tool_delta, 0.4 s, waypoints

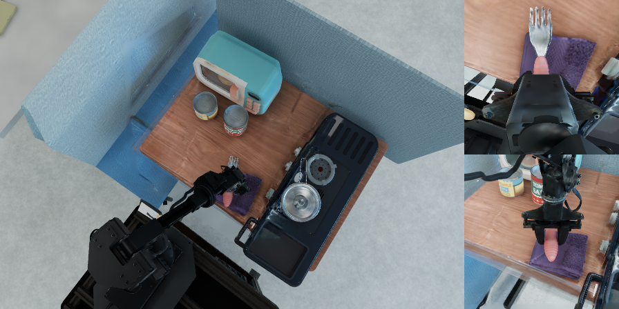R -10 853 80, -1 100 -1, 98 1 -17, 24. Camera 911, 0 98 19, 100 0 0

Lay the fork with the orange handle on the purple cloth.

R490521513499502502488
